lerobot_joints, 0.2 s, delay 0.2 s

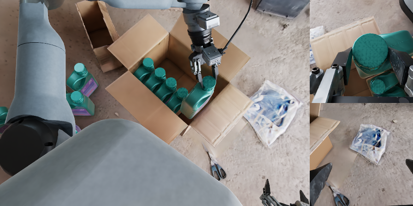R joints -123 68 71 136 27 -27 -30, 300 -328 386, 79 22 -58, 29 -96 2, 101. L joints 143 50 -96 -83 -50 -4 70, 431 41 436, -32 -56 -76, -86 51 -1, 47. Camera 82 8 1184, 24 17 -96, 58 -81 0
{"right_j1.pos": -122.6, "right_j2.pos": 68.3, "right_j3.pos": 70.6, "right_j4.pos": 136.3, "right_j5.pos": 27.3, "right_j6.pos": -27.1, "right_j7.pos": -29.5, "right_grip.pos": 100, "left_j1.pos": 143.5, "left_j2.pos": 49.7, "left_j3.pos": -95.6, "left_j4.pos": -83.1, "left_j5.pos": -49.8, "left_j6.pos": -4.0, "left_j7.pos": 69.8, "left_grip.pos": 47}

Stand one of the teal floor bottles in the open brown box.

{"right_j1.pos": -122.6, "right_j2.pos": 68.3, "right_j3.pos": 70.6, "right_j4.pos": 136.3, "right_j5.pos": 27.3, "right_j6.pos": -27.1, "right_j7.pos": -29.5, "right_grip.pos": 100, "left_j1.pos": 149.0, "left_j2.pos": 51.3, "left_j3.pos": -93.4, "left_j4.pos": -80.7, "left_j5.pos": -47.1, "left_j6.pos": -7.5, "left_j7.pos": 65.3, "left_grip.pos": 34}
